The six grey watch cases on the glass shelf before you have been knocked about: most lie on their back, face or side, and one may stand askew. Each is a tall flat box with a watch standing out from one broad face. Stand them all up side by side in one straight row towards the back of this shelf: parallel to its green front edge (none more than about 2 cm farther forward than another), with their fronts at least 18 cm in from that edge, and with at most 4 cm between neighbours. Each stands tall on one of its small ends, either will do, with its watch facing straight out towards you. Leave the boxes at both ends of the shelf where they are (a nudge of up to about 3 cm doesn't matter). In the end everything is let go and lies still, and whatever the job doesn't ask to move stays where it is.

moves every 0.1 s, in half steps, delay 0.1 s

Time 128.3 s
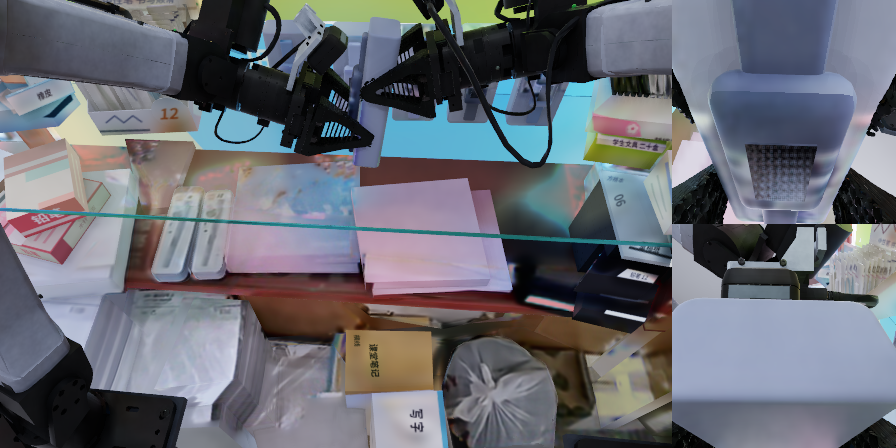C556 R506585357403522501507526596059 L509598352594531487495473404059

R499498498500498500526
R499498498500498500520
hold
L499496498
L499496498
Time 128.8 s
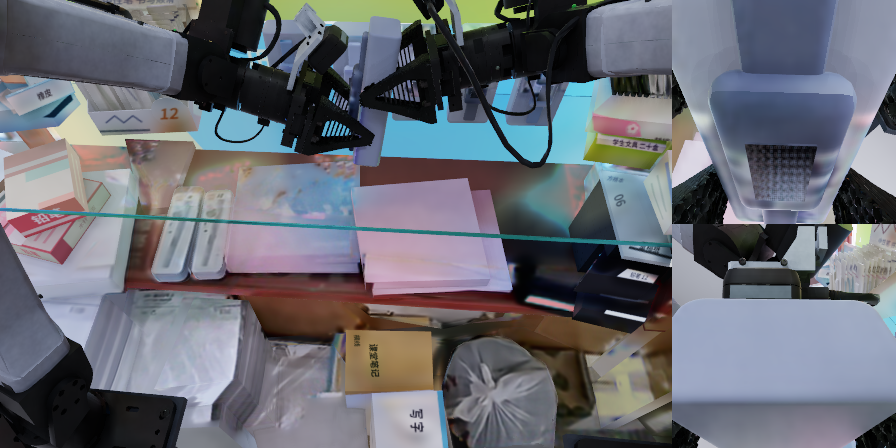C556 R506585357402522501507526596084 L509598353594532488496474403059

L499496498
L499498498
R508500494500498500500 L487496490496504500490
R518500491500496500500 L475496482494508500490
R537500489 L459488506500496500490
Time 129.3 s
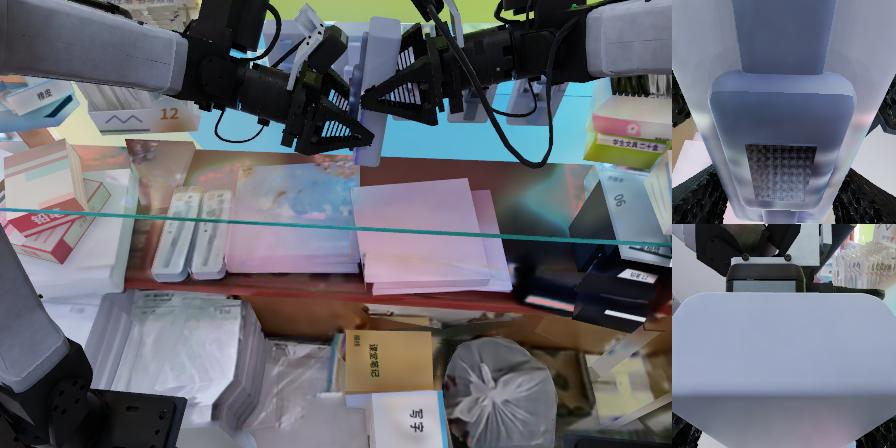C556 R506586356403522499505527596084 L509598352594532487496474404059

R554498489500496500500 L449478534508482499490
R552492494 L452472541510478498490
R561486507500510496510 L449474543515468500490
R565486516501520493510 L441478550517458504490
R572484518503534486505 L438484549519450503490
